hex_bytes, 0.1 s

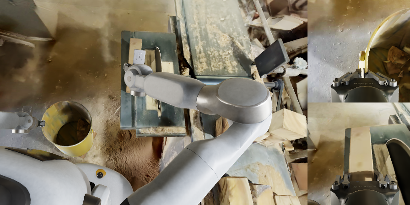R 18 810 539, -4 75 66, 100 5 -1, 54. L -522 1303 381, -1 97 25, 100 0 5, 6. Camera 884, 12 91 40, 99 -13 0

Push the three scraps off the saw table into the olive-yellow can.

7E68038128067FC7FBB1E7FD7E881680B801800FFF
